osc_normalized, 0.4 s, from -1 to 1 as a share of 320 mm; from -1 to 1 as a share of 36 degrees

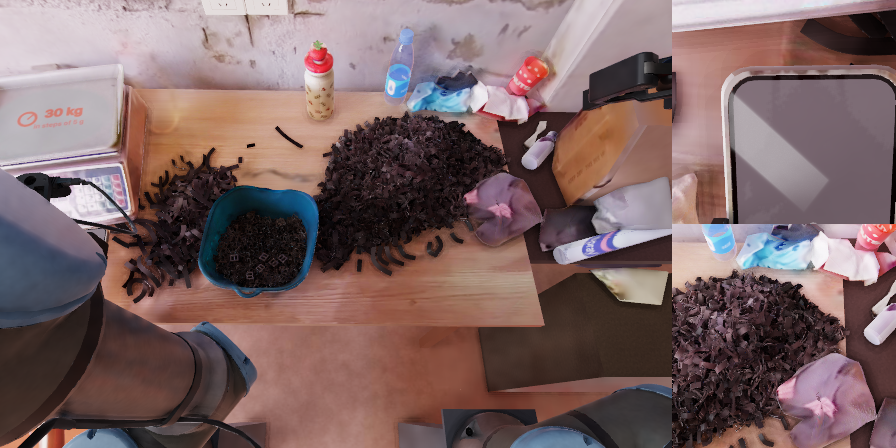R 384 -321 433, 48 2 -88, 3 -100 0, 87. L 332 482 49, 0 -1 -100, 10 -99 1, 76. Camera 75 1 750, 44 -1 -90, 0 -100 1

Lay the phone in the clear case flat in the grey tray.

[0.000, 0.000, 0.000, 0.000, 0.000, 0.000, -1.00, -0.058, -0.040, 0.283, 0.004, 0.001, -0.492, 0.19]
